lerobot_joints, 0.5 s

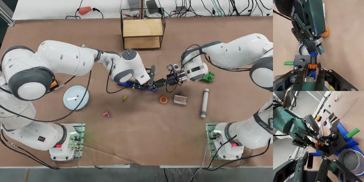R joints 22 24 13 -137 104 118 -104, 305 -50 119, -19 93 -31, 57 -15 -81, 40. L joints -21 26 -35 -122 8 153 43, 321 0 109, -5 -23 -97, -98 20 0, 30. Camera -57 34 1055, 33 2 -94, -1 -100 -2
{"right_j1.pos": 21.9, "right_j2.pos": 24.3, "right_j3.pos": 13.2, "right_j4.pos": -137.0, "right_j5.pos": 103.5, "right_j6.pos": 118.3, "right_j7.pos": -103.6, "right_grip.pos": 48, "left_j1.pos": -20.8, "left_j2.pos": 26.2, "left_j3.pos": -35.2, "left_j4.pos": -121.7, "left_j5.pos": 8.0, "left_j6.pos": 152.8, "left_j7.pos": 43.1, "left_grip.pos": 36}

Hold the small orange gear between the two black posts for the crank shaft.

{"right_j1.pos": 22.0, "right_j2.pos": 24.3, "right_j3.pos": 13.2, "right_j4.pos": -137.1, "right_j5.pos": 103.7, "right_j6.pos": 118.4, "right_j7.pos": -104.2, "right_grip.pos": 78, "left_j1.pos": -21.0, "left_j2.pos": 25.7, "left_j3.pos": -35.2, "left_j4.pos": -121.7, "left_j5.pos": 8.0, "left_j6.pos": 152.0, "left_j7.pos": 42.8, "left_grip.pos": 68}
